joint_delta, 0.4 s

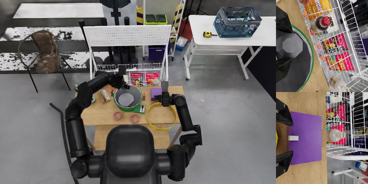R joints -33 -31 13 -98 -104 73 -75, 571 -239 193, 61 -1 -79, -1 -100 1, 57. L joints 65 168 48 -67 147 40 21, 637 58 240, 44 -16 -88, -35 -94 -1, 52. Camera -147 -31 1361, 54 -1 -84, -2 -100 1

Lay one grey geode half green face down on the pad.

R500500500500500500500499 L557512546546474512523490
